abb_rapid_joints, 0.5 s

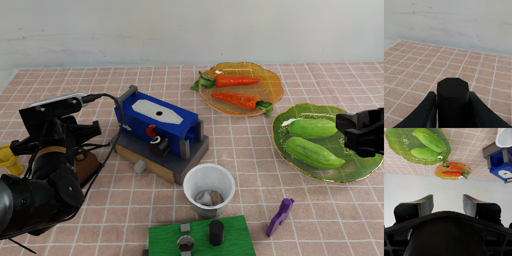R joints 32 52 -46 -34 37 42, 277 -205 270, 84 13 -53, -15 99 0, 51. L joints -22 93 -33 -51 -56 24, 406 283 169, 93 31 -18, 32 -95 0, 20. Camera 13 19 529, 70 1 -71, -1 -100 -3
T_ROB_R: MoveAbsJ [32.0,51.9,-46.4,-33.6,37.2,41.7], vmax, fine, tool0;
T_ROB_R: g_MoveTo 51.1;
T_ROB_L: MoveAbsJ [-21.6,92.6,-33.0,-51.3,-55.7,24.1], vmax, fine, tool0;
T_ROB_L: g_MoveTo 19.8;

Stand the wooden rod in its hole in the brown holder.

T_ROB_R: g_MoveTo 52.1;
T_ROB_L: MoveAbsJ [-21.3,92.5,-33.0,-51.1,-56.2,24.1], vmax, fine, tool0;
T_ROB_L: g_MoveTo 31.2;
